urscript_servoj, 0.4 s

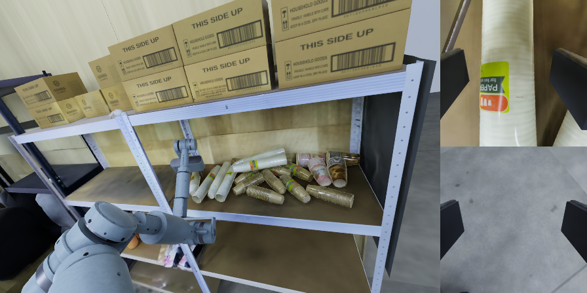R joints 114 -76 -88 -78 16 51 -6, 564 -420 -286, 57 -2 -82, 0 -100 3, 88. L joints -134 -65 53 -93 7 99 -5, 469 923 54, 25 44 -86, 79 -61 -8, 70. Base. Head 54 32. Camera 145 33 613, 47 78 -41, 77 -59 -24
servoj([1.9948, -1.3285, -1.5295, -1.3595, 0.2737, 0.8883, -0.1130]) # right
rq_move(0) # right
servoj([-2.3418, -1.1368, 0.9293, -1.6207, 0.1282, 1.7363, -0.0923]) # left
rq_move(51) # left
set_base([0.000, 0.000, 0.0000])
set_head([0.9491, 0.5593])

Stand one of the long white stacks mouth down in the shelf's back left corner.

rq_move(4) # right
servoj([-2.3268, -1.1382, 0.9216, -1.5559, 0.1218, 1.6643, -0.0988]) # left
rq_move(66) # left
set_base([0.000, 0.000, 0.0004])
